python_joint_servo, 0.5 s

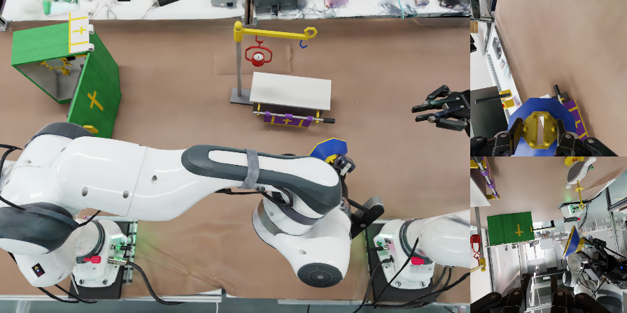R joints 13 -27 -43 -149 46 83 58, 306 -446 371, -10 97 -21, -99 -7 14, 24. L joints -54 25 -41 -95 75 116 -2, 174 -213 346, 71 -35 -62, -48 40 -78, 42. Camera -38 26 1051, 32 2 -95, 0 -100 -2
right.servo_j([0.228, -0.464, -0.752, -2.603, 0.809, 1.443, 1.004])
right.gripper.move(0.024)
left.servo_j([-0.937, 0.432, -0.719, -1.653, 1.308, 2.024, -0.036])
left.gripper.move(0.042)

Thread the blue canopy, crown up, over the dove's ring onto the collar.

left.servo_j([-0.973, 0.371, -0.743, -1.699, 1.199, 1.915, -0.367])
left.gripper.move(0.002)
